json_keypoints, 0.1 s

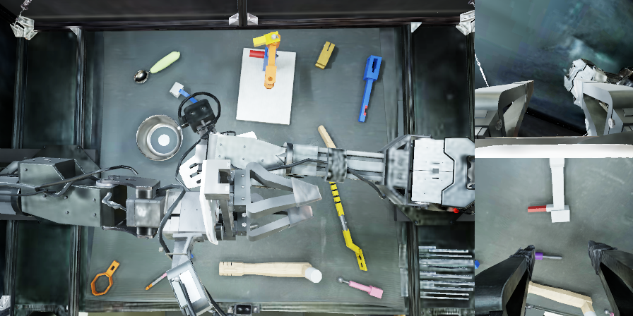R 33 36 179, -4 1 -100, 43 -90 -3, 45. L -22 -73 495, -4 -100 2, -42 0 -91, 43. Camera 1 -7 855, 8 2 -100, 0 -100 -2
{"right": {"points": [38.0, 34.2, 299.1, 19.2, 64.9, 180.1, 47.0, 6.4, 178.3]}, "left": {"points": [-17.1, 46.7, 492.8, -35.0, -73.2, 465.9, -8.2, -73.3, 523.4]}}

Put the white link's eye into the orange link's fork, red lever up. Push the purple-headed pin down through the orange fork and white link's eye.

{"right": {"points": [37.0, 37.0, 260.9, 20.6, 67.1, 141.2, 49.1, 7.6, 140.6]}, "left": {"points": [-27.4, 51.2, 497.0, -46.3, -68.9, 471.4, -24.7, -67.9, 532.2]}}
